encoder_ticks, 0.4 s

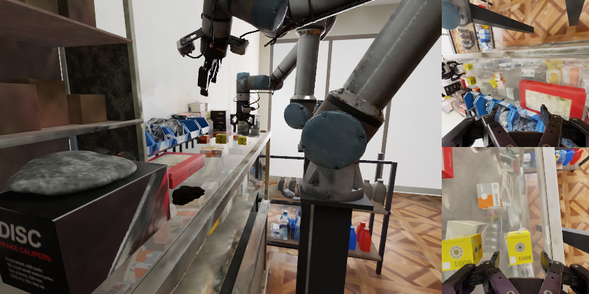R joints 58 -92 136 -133 -90 -116, 381 -395 71, 0 1 -100, -99 10 0, 73. L joints 79 -119 133 -130 -118 -17, 363 252 293, 31 -53 -79, 9 84 -54, 74. Camera 105 1018 264, 27 -94 -19, -96 -27 0
2703,998,3590,535,1020,732,73,2948,690,3560,568,709,1858,74

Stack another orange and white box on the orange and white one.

2948,975,3540,612,1021,1330,76,2948,690,3560,568,709,1858,73
